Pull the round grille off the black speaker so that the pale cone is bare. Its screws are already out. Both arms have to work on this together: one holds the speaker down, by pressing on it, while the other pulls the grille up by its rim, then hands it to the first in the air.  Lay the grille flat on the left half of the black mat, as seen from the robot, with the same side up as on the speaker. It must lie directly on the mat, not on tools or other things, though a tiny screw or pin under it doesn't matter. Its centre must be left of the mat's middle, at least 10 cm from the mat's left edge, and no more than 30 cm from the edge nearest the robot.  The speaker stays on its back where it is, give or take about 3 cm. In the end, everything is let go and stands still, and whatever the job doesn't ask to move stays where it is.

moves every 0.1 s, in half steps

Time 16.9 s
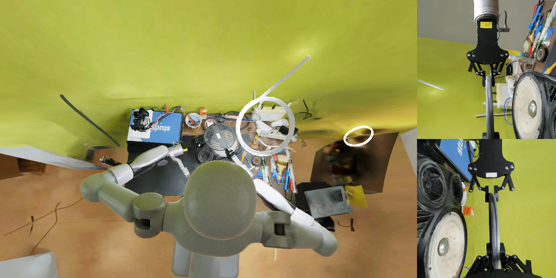C568 R527773346445514582496401515011e622750239 L505776356594501534504599485011e394733290

L501500502500500500490
R500500500500498500521
R500500500500498500521
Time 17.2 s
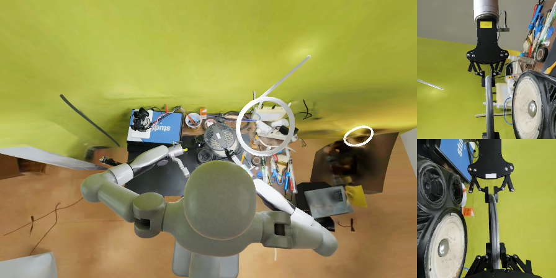C568 R527773346445514582497401515020e622750239 L505776356594502534504599485011e394733290

R503500501499500498518
R506500501
